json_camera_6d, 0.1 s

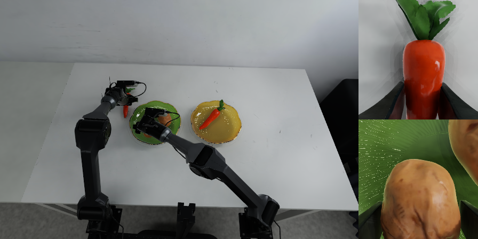R -139 47 1033, -7 13 99, 99 10 6, 73. L -278 -94 1128, -2 7 100, 100 0 2, 31. Camera 935, 2 -53 -85
{"right": {"position": [-0.139, 0.047, 1.033], "rotation": [0.086, -0.987, 0.133, 0.994, 0.095, 0.061], "gripper": 0.073}, "left": {"position": [-0.278, -0.094, 1.128], "rotation": [0.003, -0.998, 0.068, 1.000, 0.004, 0.018], "gripper": 0.031}}

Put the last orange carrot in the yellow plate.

{"right": {"position": [-0.137, 0.041, 1.021], "rotation": [0.089, -0.988, 0.129, 0.993, 0.098, 0.066], "gripper": 0.074}, "left": {"position": [-0.278, -0.098, 1.120], "rotation": [0.003, -0.998, 0.068, 1.000, 0.004, 0.018], "gripper": 0.000}}
